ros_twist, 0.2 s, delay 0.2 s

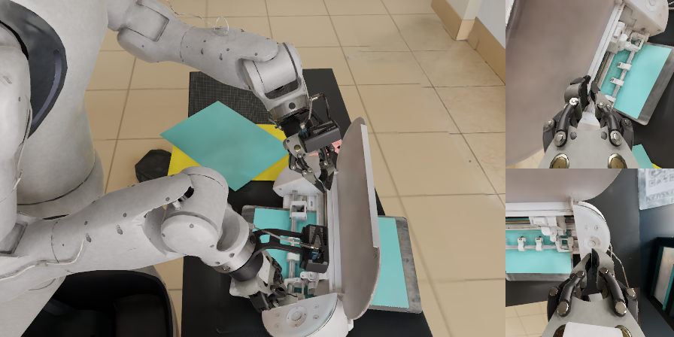R 351 -330 124, 51 -15 -85, -28 -96 0, 0. L 477 -124 157, 28 -69 -67, -95 -12 -27, 0. Camera 220 -718 808, 14 71 -69, 98 -19 0

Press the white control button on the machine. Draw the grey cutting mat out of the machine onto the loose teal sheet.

right_twist: {linear: {x: 0.000, y: 0.000, z: 0.000}, angular: {x: 0.00, y: 0.00, z: 0.00}}
right_gripper: {position: 0.000}
left_twist: {linear: {x: 0.003, y: -0.008, z: -0.015}, angular: {x: 0.00, y: 0.00, z: 0.00}}
left_gripper: {position: 0.000}
